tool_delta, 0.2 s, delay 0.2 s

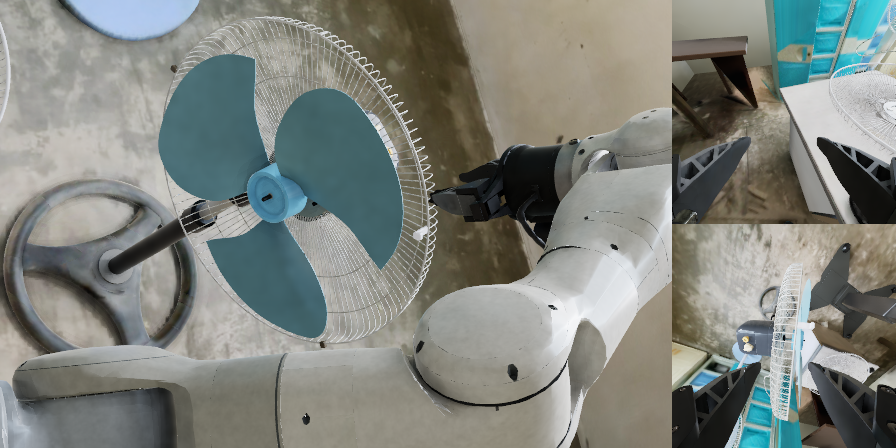R 591 658 363, -16 96 23, -80 1 -61, 59. L -401 1029 409, 3 57 82, 100 3 -6, 82. Camera 1150, 52 79 34, 84 -55 0

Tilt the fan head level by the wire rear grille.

R500497543494499506499
